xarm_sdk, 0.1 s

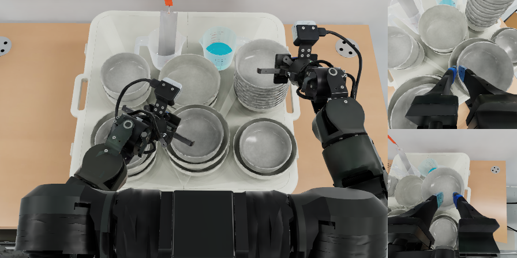R 439 -183 180, 69 18 -70, 12 -98 -13, 19. L 321 56 125, 53 -34 -78, -50 -86 3, 4. Camera -95 11 981, 42 0 -91, 1 -100 1
right.set_servo_cartesian([438.6, -183.2, 180.1, -169.1, -44.5, -0.5])
right.set_gripper_position(176)
left.set_servo_cartesian([320.7, 55.8, 124.8, 177.5, -38.8, -28.7])
left.set_gripper_position(38)

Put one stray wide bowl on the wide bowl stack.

right.set_servo_cartesian([384.4, -144.4, 169.7, -171.9, -44.1, 0.0])
right.set_gripper_position(181)
left.set_servo_cartesian([330.0, 68.0, 171.9, 177.7, -39.9, -26.1])
left.set_gripper_position(0)
